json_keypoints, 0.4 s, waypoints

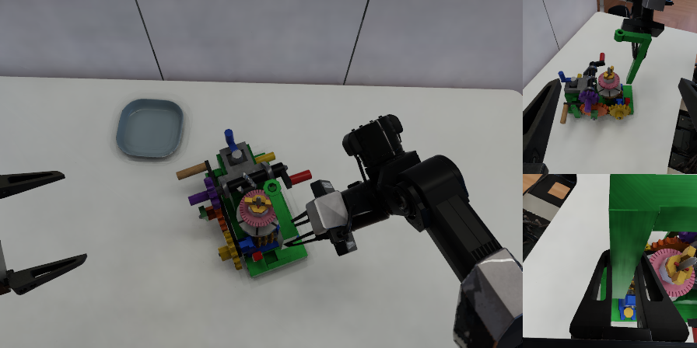R 252 -33 216, -25 82 -51, 92 37 14, 18. L 213 224 401, 41 -88 -23, -91 -42 -1, 97. Camera 71 4 894, 38 1 -93, 3 -100 0
{"right": {"points": [281.8, -131.8, 276.4, 234.2, -39.9, 212.8, 269.2, -25.9, 218.2]}, "left": {"points": [164.6, 329.9, 428.2, 160.2, 199.5, 400.2, 266.4, 248.1, 400.9]}}

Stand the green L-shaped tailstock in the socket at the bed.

{"right": {"points": [299.4, -113.0, 228.8, 250.3, -18.1, 173.3, 268.8, -10.6, 173.5]}, "left": {"points": [164.5, 329.9, 428.0, 160.0, 199.5, 400.0, 266.3, 248.0, 400.7]}}
